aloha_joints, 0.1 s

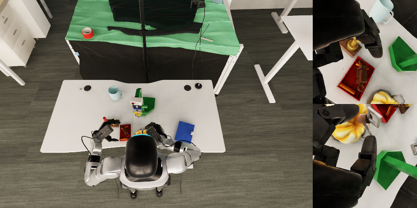R joints -24 -41 65 -19 43 24 -58, 255 1 107, 14 85 -50, 99 -16 0, 36, tips 2 60 132, 0 105 127, -44 44 62. L joints 9 39 4 -17 -2 20 -21, 249 164 149, -1 -76 -65, -100 1 1, 92, tips 7 -24 131, 7 -134 134, -33 -36 59. Camera -162 -46 1157, 50 -2 -86, -5 -100 0
[0.156, 0.687, 0.075, -0.297, -0.036, 0.347, -0.374, 0.94, 0.007, -0.024, 0.131, 0.007, -0.134, 0.134, -0.033, -0.036, 0.059, -0.412, -0.716, 1.129, -0.324, 0.751, 0.411, -1.011, 0.36, 0.002, 0.060, 0.132, 0.000, 0.105, 0.127, -0.044, 0.044, 0.062]

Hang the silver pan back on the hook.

[0.156, 0.692, 0.090, -0.287, -0.041, 0.345, -0.374, 1.00, 0.007, -0.025, 0.131, 0.007, -0.134, 0.134, -0.033, -0.036, 0.059, -0.412, -0.716, 1.129, -0.324, 0.751, 0.411, -1.011, 0.41, 0.002, 0.060, 0.132, 0.000, 0.105, 0.127, -0.044, 0.044, 0.062]
